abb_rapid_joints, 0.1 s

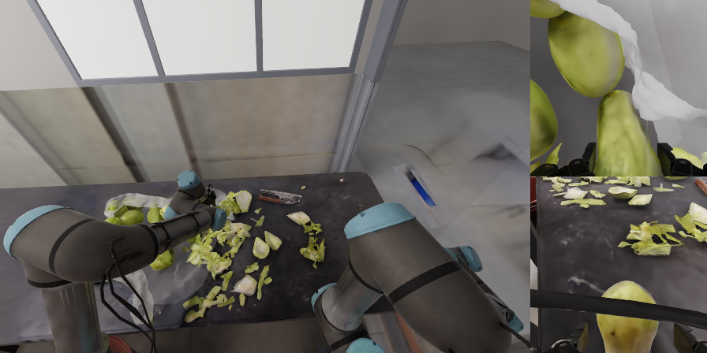R joints 14 -89 131 -97 -68 28, 283 -483 78, 23 60 -76, 93 -36 0, 87. L joints 66 -63 106 -146 -90 89, 640 171 57, 22 -9 -97, 90 -37 24, 66. Camera -44 -50 974, 70 -5 -71, -8 -100 -1
T_ROB_R: MoveAbsJ [14.0,-88.6,130.7,-97.3,-68.5,28.4], vmax, fine, tool0;
T_ROB_R: g_MoveTo 87.1;
T_ROB_L: MoveAbsJ [66.1,-63.3,105.8,-146.0,-89.9,88.9], vmax, fine, tool0;
T_ROB_L: g_MoveTo 65.6;

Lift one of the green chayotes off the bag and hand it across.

T_ROB_R: MoveAbsJ [14.0,-91.0,129.0,-93.5,-68.5,28.4], vmax, fine, tool0;
T_ROB_R: g_MoveTo 87.6;
T_ROB_L: MoveAbsJ [66.0,-66.0,106.7,-144.6,-89.6,88.8], vmax, fine, tool0;
T_ROB_L: g_MoveTo 25.6;
